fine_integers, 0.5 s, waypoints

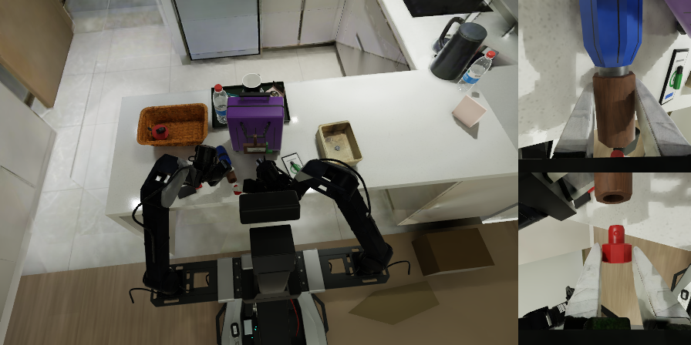R 295 80 86, 28 74 -61, 2 -64 -77, 27. L 384 118 69, 41 -49 -77, 32 -72 62, 34. Camera -141 27 1065, 46 -3 -89, -10 -100 -2
29463,7952,8642,-22467,1254,-3293,2725,38438,11754,6897,24224,5939,3952,3404

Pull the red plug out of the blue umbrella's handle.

28974,7857,9009,-22436,1289,-3334,0,38379,11658,6888,24224,5915,3926,0
